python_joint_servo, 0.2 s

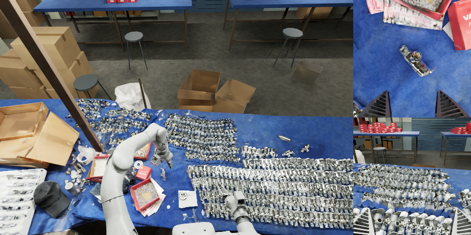R joints -128 4 8 -164 5 -18 6, 341 -263 201, 93 -1 -36, -1 -100 0, 119. L joints -58 17 128 -72 57 -63 -1, 525 92 102, 1 -6 -100, 66 75 -4, 70. Camera -47 42 1301, 63 -3 -77, -8 -100 -3
right.servo_j([-2.229, 0.074, 0.138, -2.860, 0.082, -0.306, 0.098])
right.gripper.move(0.119)
left.servo_j([-1.005, 0.289, 2.242, -1.252, 0.998, -1.105, -0.024])
left.gripper.move(0.070)

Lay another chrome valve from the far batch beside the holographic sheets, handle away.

left.servo_j([-0.998, 0.273, 2.258, -1.217, 0.703, -1.041, -0.287])
left.gripper.move(0.072)
